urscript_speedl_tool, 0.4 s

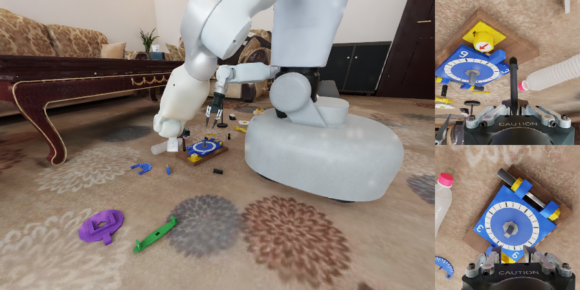R -43 321 982, -29 91 -29, 96 25 -15, 35. L -174 334 855, -3 50 86, -100 -1 -3, 11. Camera 474, 0 41 91, 100 0 0

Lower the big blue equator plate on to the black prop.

speedl(in_tool([0.009, -0.037, 0.122, -0.12, 0.44, 1.28]), a=5) # right
rq_move(165) # right
speedl(in_tool([0.000, 0.000, 0.000, 0.00, 0.00, 0.00]), a=5) # left
rq_move(255) # left
